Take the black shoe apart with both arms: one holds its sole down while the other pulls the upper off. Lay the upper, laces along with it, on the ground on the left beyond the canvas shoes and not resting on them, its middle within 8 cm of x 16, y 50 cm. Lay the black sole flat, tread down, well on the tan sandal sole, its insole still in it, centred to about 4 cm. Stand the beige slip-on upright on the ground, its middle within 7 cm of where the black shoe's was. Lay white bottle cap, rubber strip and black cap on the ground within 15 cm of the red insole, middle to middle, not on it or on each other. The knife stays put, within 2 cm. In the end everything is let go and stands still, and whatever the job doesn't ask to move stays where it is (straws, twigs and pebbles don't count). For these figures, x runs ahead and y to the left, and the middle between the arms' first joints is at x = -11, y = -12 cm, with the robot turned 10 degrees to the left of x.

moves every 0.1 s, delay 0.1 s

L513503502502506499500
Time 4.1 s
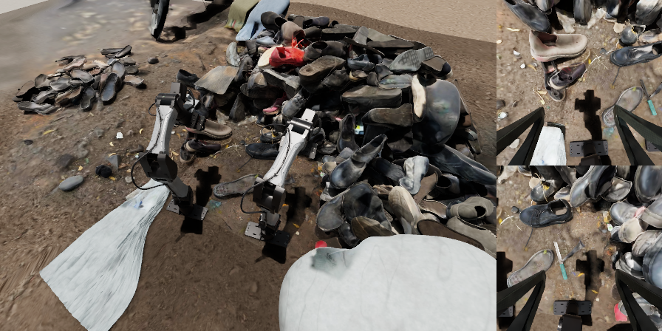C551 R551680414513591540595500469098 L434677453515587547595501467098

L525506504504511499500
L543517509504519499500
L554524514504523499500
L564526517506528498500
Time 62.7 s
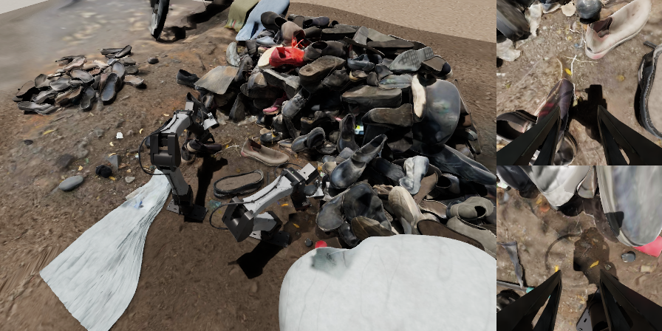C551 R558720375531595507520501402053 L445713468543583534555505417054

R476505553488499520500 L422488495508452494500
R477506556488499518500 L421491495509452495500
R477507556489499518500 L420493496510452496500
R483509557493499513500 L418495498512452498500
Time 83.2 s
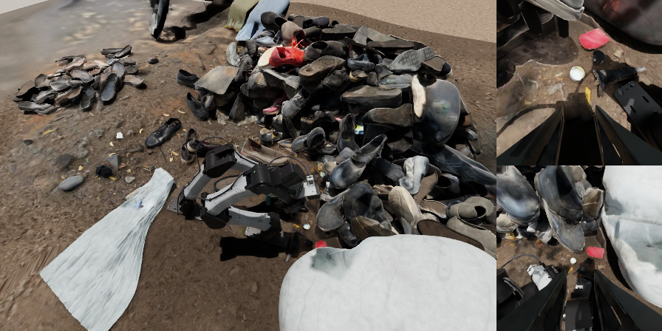C551 R552684351568573499500498400040 L552740372552563442429493429045

R501500503 L479470523502497496500
R501500503 L486478513502499496500
R501500504 L490483506502501496500
R501500504 L495485502502502496500
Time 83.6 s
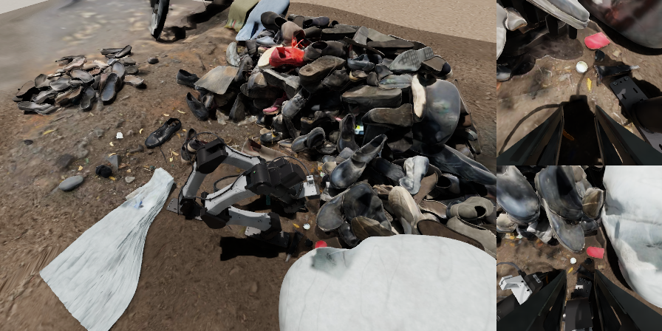C551 R552684351568573499500498400040 L547735379555563445433493426045

R501500504 L497484501502502495500
R501500504 L501483502503501494500
R501500503 L505483502503500493500
R501500503 L505483502503500493500
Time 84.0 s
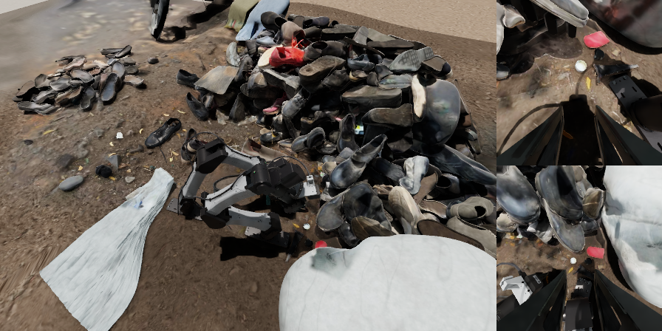C551 R552684351568573499501498400040 L546736379554563445433493426045

R501500503 L505483502503500493500
R501500503 L505483502504500493500
R501500503 L505483502504500493500
R501500503 L504483503503500493500
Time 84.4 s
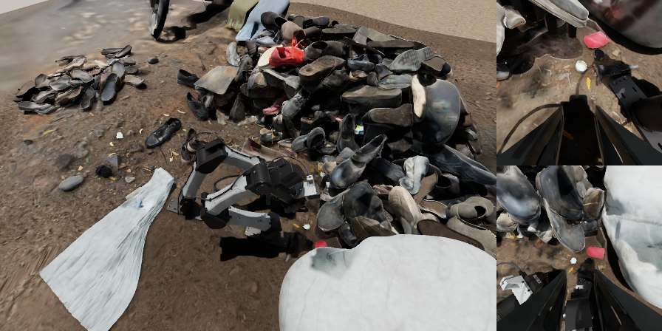C551 R552684351568573499501498400040 L546735379555563445433493426045

R501500503 L504484504503500494500
R501500502 L504484503503500494500
L504484502503500494500
L504484502503500494500
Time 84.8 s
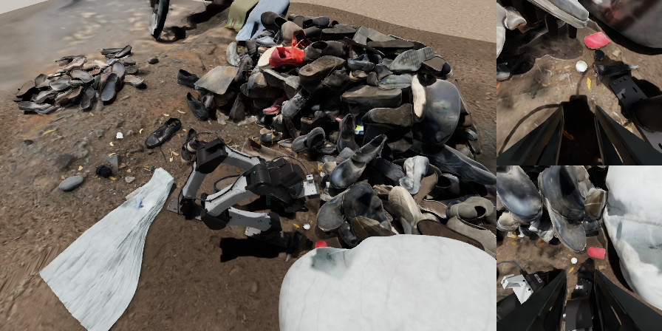C551 R552684352568573501503498400040 L547735379555563445433493426045

L504484503503500494500
L503484503503500494500
L504484503503500494500
L504484502503500494500
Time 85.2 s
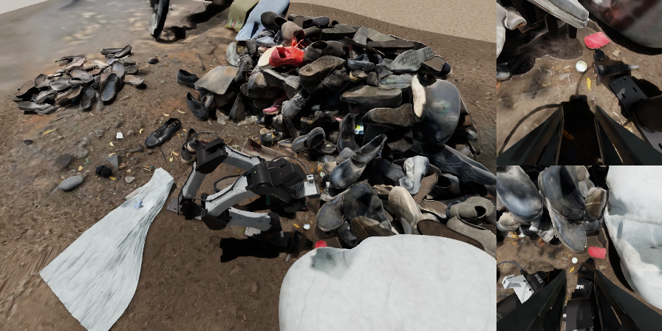C551 R552684352568573501503499400040 L547735379555563445433493426045

L503484502503500494500
L504484502503500494500
L504484503503500494500
L504484503503500494500
L503484502503500494500
L503484502503500494500
L503484502503500494500
L504484503503500494500
L504484503503500494500
L503486503503500495500
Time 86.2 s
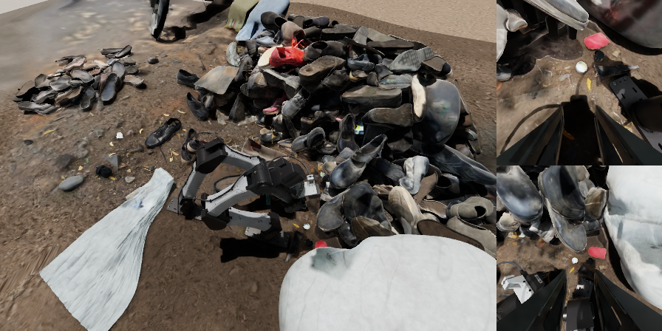C551 R552684352568573501502499400040 L547734379555563445433494426045

L503489502503500495500
L502490502503500496500
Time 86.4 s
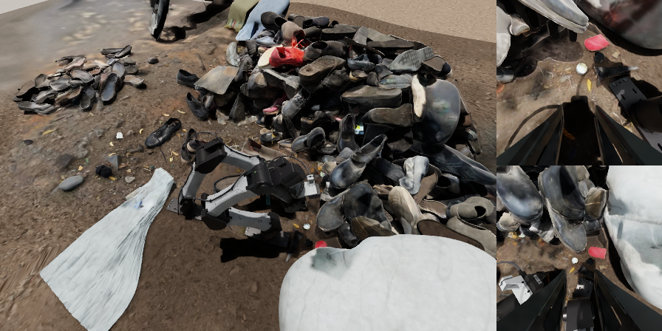C551 R552684352568573501502499400040 L547734379556562445433495426045

done
